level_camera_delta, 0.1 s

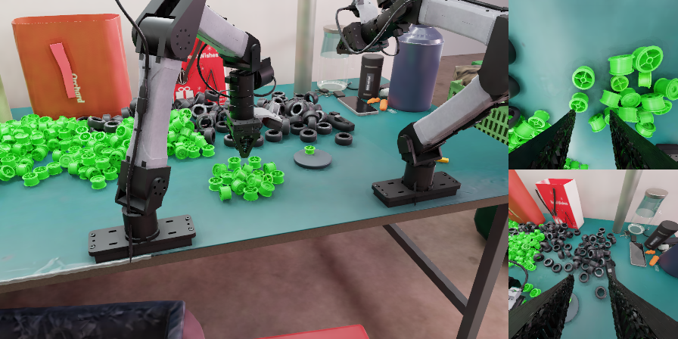R 238 270 1136, -42 53 73, 88 5 47, 49. L -31 485 991, -1 100 -1, 29 0 -96, 49. Camera 547, 0 48 88, 100 0 0

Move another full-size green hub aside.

R541490526496521494501 L538480478501446497501
